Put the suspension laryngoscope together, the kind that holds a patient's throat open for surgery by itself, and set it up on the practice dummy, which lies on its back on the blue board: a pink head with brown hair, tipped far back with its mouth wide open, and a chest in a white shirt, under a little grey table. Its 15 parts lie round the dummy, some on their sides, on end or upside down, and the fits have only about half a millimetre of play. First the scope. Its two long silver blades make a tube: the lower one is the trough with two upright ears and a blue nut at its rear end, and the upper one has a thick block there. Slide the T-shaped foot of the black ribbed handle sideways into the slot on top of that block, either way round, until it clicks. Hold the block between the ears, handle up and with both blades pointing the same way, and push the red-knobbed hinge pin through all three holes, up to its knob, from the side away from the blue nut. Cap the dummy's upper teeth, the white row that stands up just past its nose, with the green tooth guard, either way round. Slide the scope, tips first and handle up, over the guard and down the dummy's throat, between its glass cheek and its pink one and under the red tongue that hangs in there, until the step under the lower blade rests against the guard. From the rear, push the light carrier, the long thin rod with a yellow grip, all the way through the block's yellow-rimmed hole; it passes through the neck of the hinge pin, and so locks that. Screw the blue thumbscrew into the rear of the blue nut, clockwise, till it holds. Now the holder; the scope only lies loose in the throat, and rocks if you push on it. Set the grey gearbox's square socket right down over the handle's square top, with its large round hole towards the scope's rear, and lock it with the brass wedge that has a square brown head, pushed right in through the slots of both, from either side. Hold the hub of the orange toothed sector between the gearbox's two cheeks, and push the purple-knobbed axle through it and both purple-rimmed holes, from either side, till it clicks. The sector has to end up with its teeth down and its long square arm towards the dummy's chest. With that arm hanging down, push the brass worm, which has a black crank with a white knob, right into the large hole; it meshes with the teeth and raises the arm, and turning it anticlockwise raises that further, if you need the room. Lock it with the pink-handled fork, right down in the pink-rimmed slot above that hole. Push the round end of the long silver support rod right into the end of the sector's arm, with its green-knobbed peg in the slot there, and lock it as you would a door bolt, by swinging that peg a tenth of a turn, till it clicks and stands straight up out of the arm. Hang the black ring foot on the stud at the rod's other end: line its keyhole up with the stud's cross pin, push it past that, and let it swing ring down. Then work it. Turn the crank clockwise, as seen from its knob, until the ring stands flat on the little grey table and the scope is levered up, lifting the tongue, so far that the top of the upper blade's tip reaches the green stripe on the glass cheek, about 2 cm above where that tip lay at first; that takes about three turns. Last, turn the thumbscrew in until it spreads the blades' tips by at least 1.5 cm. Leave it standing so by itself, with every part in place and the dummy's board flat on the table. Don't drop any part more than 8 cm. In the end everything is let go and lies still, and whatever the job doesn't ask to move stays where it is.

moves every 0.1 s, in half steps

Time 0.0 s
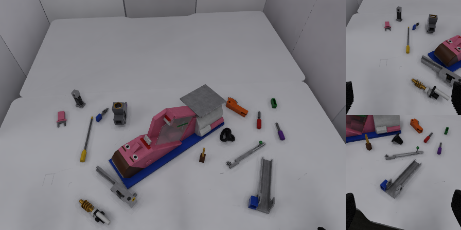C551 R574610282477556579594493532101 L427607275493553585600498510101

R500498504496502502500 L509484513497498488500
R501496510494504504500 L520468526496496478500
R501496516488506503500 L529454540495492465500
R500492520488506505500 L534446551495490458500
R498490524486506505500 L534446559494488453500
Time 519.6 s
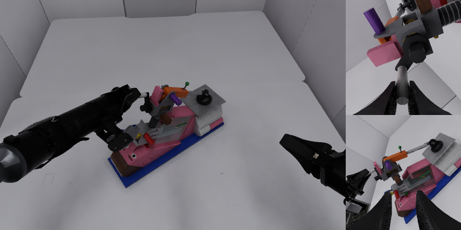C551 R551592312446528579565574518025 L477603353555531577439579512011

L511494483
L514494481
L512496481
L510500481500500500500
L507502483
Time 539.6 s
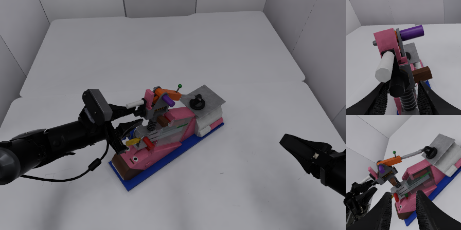C551 R551592312446528579565574518025 L478612344575530559553525419031

L507500517
L505502514
L501500512
L497498510
L495496508
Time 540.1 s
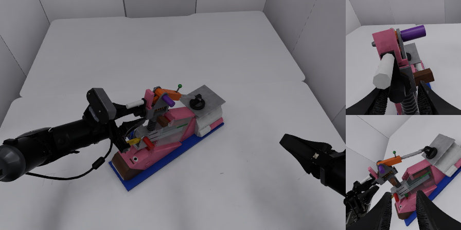C551 R551592312446528579565574518025 L479613346575530559554525419031

L496496506
L496496506
L498496506
L498498504
hold
hold
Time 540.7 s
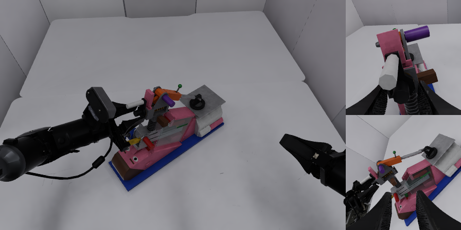C551 R551592312446528579565574518025 L479613346574530560555525420031

L500500500500500500469
L500500500500500500469
L500500500500500500484
L500500498500500500485
L500500498500500500485
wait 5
L500500500511504509490
L500500500525508518490
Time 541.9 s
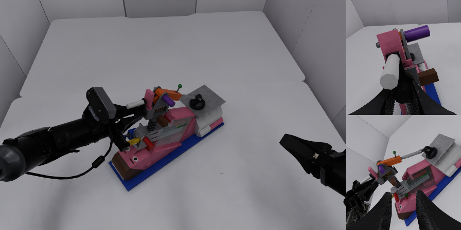C551 R551592312446528579565574518025 L478613346574530560553530421016

L500500500532512525490
L498500500536514527490
L498500498536514529490
L498500498536514529490
L498500500536514527490
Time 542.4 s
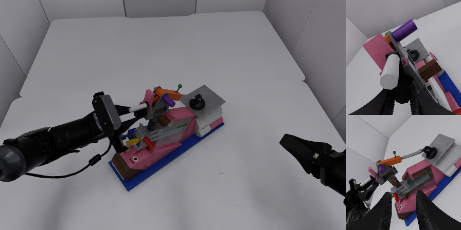C551 R551592312446528579565574518026 L479613346574530561537558427016

L496500500536514527490
L496500498536514527490
L498500498536514527490
L498500498536514527490
L498500498536514527490
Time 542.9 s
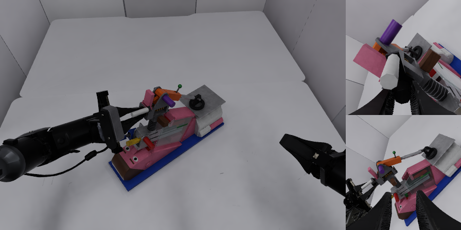C551 R551592312446528579565574518026 L479613346574529561515580443016

L498500498536514527490
L498500498536514527490
L498500498525508516490
L498500498512504507490
hold
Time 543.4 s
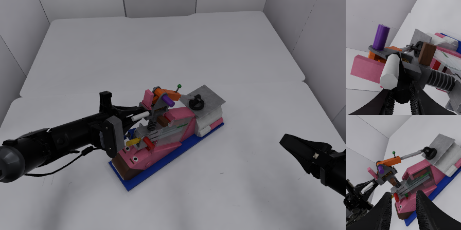C551 R551592312446528579565574518026 L478613346574529561500591458016

hold
hold
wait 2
L500500498500502498515
L500500498500502498515
L500500498500500500512
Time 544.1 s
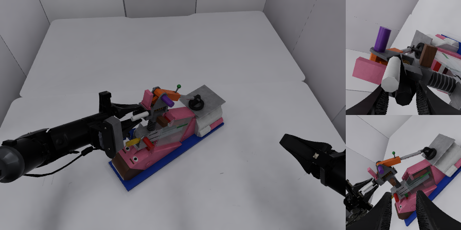C551 R551592312446528579565574518026 L478612346575528561500591458029

hold
L498504502
L498504502
hold
hold
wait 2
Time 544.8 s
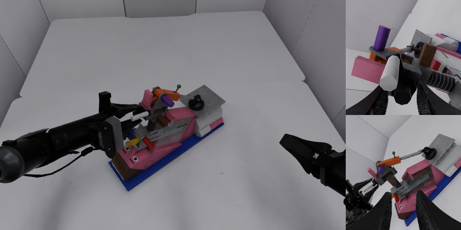C551 R551592312446528579565574518026 L478613346574528561500591458029

hold
hold
hold
L477492482
L455484464
L457480461
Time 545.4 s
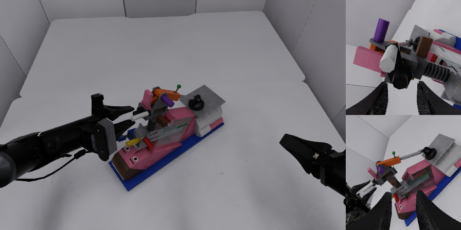C551 R551592312446528579565574518026 L474613344573529562500590457029

L467492463489500491500
L470508470475498484500
L476518478466494477500
L483520485464492473500
L489520489462492471506
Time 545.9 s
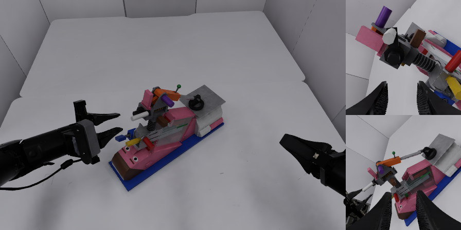C551 R551592312446528579565574518026 L466614340572531562514581443031

L490522493462492469506
L490526493460492469500
L490526493462492469500
L492526493462490469500
L492526493462490469500
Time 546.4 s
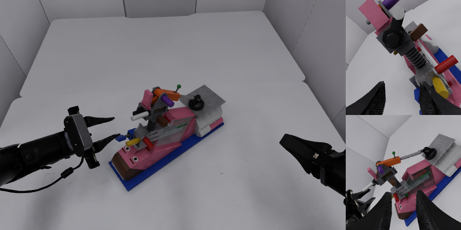C551 R551592312446528579565574518026 L463619340573532561535559427035

L490526493460490469500
L488522493460490469500
L489522491462490469500
L491522489462490469500
L491522489462490469500
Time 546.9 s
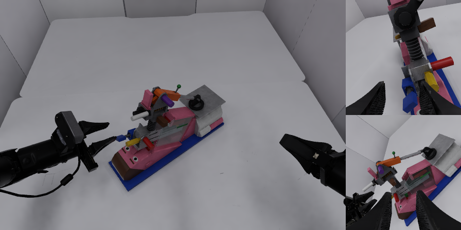C551 R551592312446528579565574518026 L460624340573533560553530420035

L489522489462490469500
L489522487462492469500
L489522485462492469500
L489520485462492467500
L489518485462490467500
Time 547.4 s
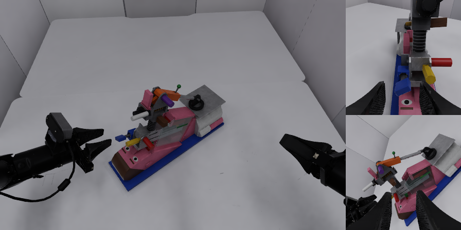C551 R551592312446528579565574518026 L456628339573533559564497423035

L491518485462490467500
L491518483464490467500
L493518485464490467500
L493516485464490467500
L504514494472494476500
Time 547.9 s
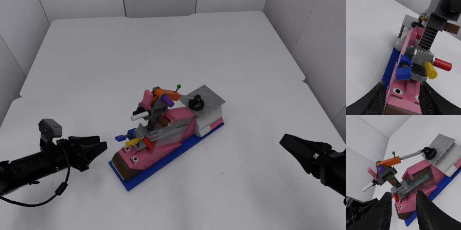C551 R551592312446528579565574518026 L452632338574532560568465435035

L516512501481498483500
L520510504489502489500
L521506508493502491500
L519504512495500492500
L517504513496500494500
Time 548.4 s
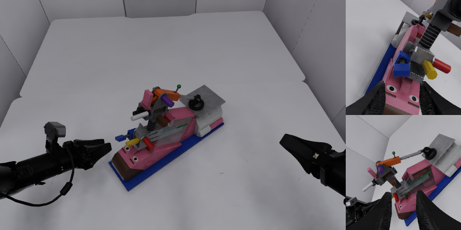C551 R551592312446528579565574518026 L455634338575532558566455439035

L515504515496500494500
L511502513
L507498509
L506496506
L506496506
L506496504
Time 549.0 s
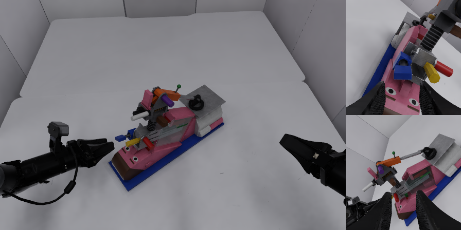C551 R551592312446528579565574518026 L456635339575531558565452441035

L504496504
L504498504
L502498502
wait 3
L506500502
L510502507
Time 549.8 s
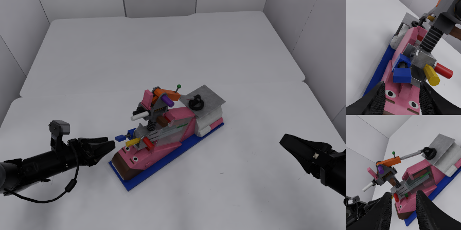C551 R551592312446528579565574518026 L457635340576531557564453440035

L510502507
L507504509
L509506511
L507504509
L507504511
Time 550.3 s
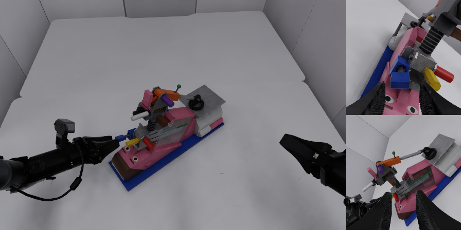C551 R551592312446528579565574518026 L460636341576530557564452440035

L509506511
L507506509
L507506509
L507506511
L505504508
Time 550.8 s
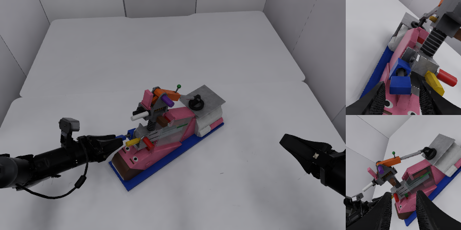C551 R551592312446528579565574518026 L461636343576531557564451441035

L507504509
L509504511
L507504509
L507506509
L509506511
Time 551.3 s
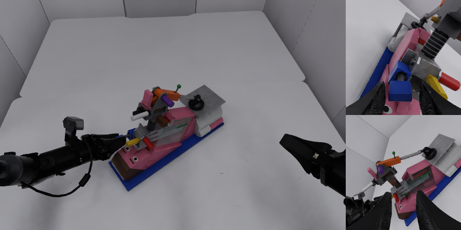C551 R551592312446528579565574518026 L464637345576531557564451441035

L507506509
L504504506
hold
hold
hold
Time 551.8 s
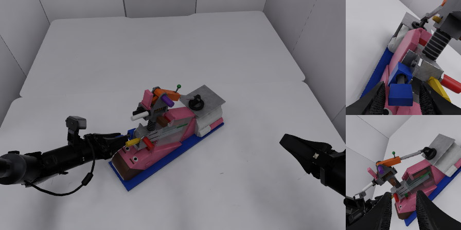C551 R551592312446528579565574518026 L465638345576531557564451441035

hold
L498500502502500502465
L498500502502500502465
L500500500502500500479
L500500500502500500479
